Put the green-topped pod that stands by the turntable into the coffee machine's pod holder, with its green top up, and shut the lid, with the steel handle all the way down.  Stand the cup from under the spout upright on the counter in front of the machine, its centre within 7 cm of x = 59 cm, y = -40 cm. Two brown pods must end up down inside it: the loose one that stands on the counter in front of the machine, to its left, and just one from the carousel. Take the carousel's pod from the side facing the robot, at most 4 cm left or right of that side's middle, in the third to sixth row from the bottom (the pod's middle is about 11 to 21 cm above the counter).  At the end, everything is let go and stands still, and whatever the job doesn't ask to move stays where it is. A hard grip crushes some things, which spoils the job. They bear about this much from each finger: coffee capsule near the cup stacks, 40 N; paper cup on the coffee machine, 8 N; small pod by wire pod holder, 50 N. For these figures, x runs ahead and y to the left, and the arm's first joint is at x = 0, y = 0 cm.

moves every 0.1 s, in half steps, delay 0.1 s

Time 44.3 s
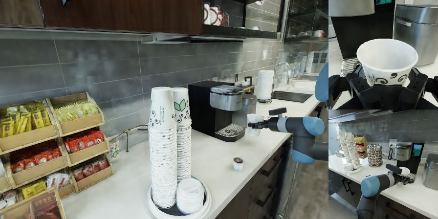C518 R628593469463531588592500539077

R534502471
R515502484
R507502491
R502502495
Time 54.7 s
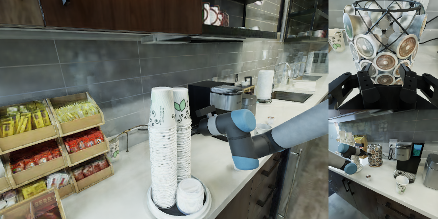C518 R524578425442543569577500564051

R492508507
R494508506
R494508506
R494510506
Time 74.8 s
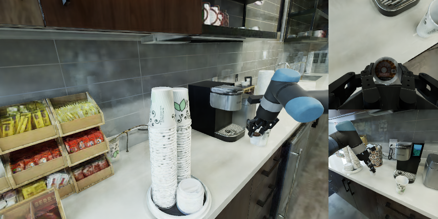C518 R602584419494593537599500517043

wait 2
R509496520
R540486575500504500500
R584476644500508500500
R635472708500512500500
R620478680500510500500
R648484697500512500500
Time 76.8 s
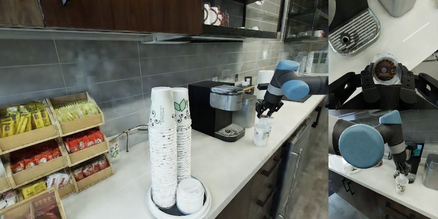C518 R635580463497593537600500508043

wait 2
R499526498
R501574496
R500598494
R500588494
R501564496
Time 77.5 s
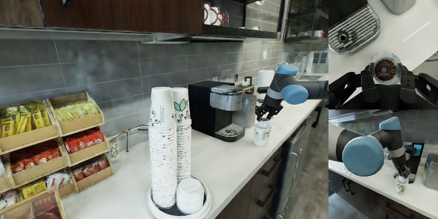C518 R635588463497593537600500508043

R501538497
R499520498
R499510498
R499506498
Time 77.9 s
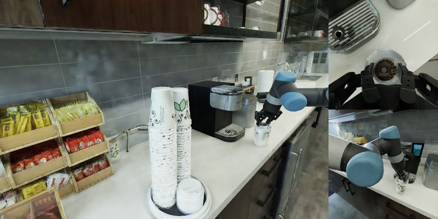C518 R635592462497593537600500508043

R500504500
hold
hold
hold
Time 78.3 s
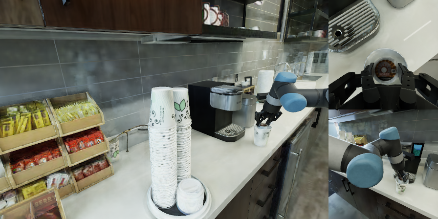C518 R635593462497593537600500508043

R500498500500500500510
R500496500502500499510
R500496500502500499510
R500496500502500499510
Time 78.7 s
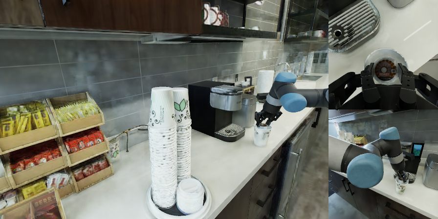C518 R635593462497593537600500508046

R500496500
R500496500
R500494500
R499496498
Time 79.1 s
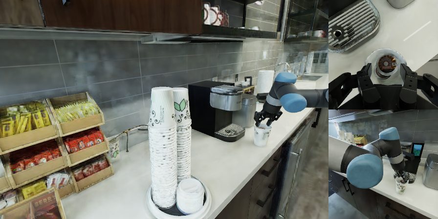C518 R635593462497593538600500508053

R499496498
hold
hold
R508466493
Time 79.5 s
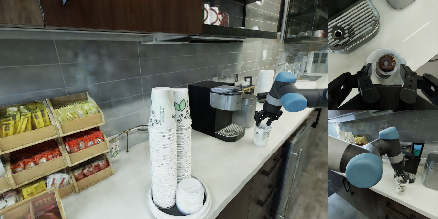C518 R635592462497592538600500508053

R522392477503500501500
R535320455504500501500
R537300448506500500500
R529338456
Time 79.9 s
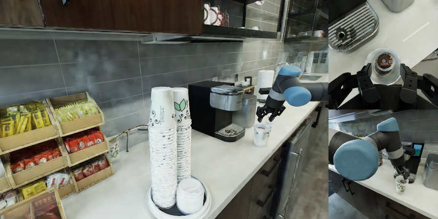C518 R637582460497592538600500508053

R519390470
R511438483
R505468492
R503484497
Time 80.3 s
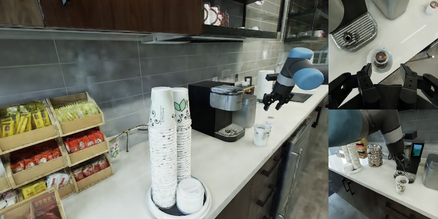C518 R639566455497592540600500508053

R502492499
R503496501
hold
hold
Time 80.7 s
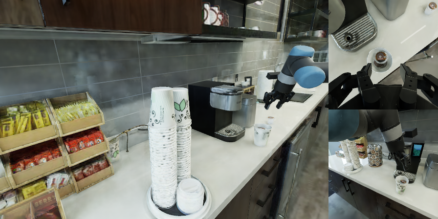C518 R639565455497591540600500508053

hold
hold
hold
hold
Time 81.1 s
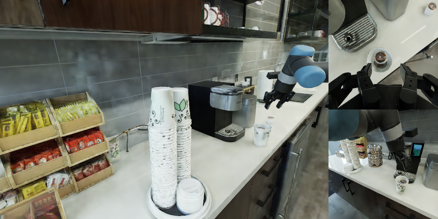C518 R640565455497591541600500508053

hold
hold
hold
hold
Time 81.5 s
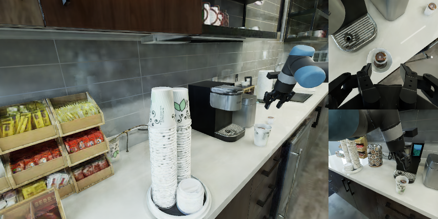C518 R640565455497591541600500508053

hold
hold
hold
hold
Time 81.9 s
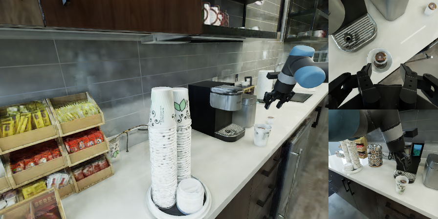C518 R640565455497591541600500508053

done
